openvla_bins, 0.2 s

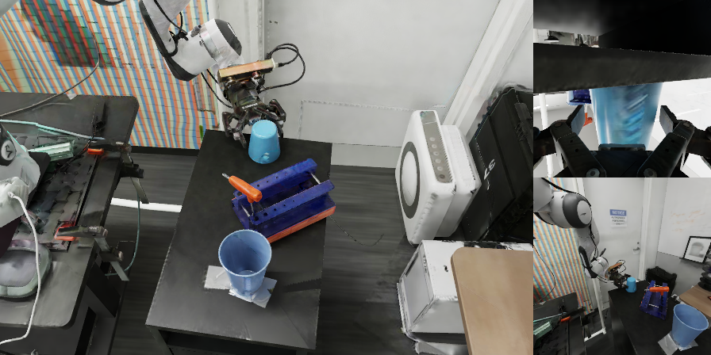R -6 -85 1031, 36 80 -49, 93 -28 23, 88. Camera 821, 0 -60 -80

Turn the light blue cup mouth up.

128 127 127 127 127 128 255
